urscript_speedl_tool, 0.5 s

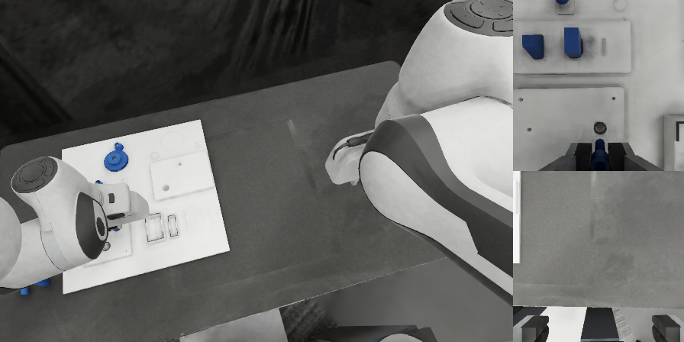R 198 474 228, 2 100 -3, 96 -1 29, 77. L -338 736 211, 2 100 0, 97 -1 25, 11. Camera 790, -1 90 43, 100 1 0

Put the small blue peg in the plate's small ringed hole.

speedl(in_tool([0.000, 0.000, 0.000, 0.00, 0.00, 0.00]), a=5) # right
rq_move(1) # right
speedl(in_tool([0.000, 0.000, -0.001, 0.00, 0.00, 0.00]), a=5) # left
rq_move(235) # left
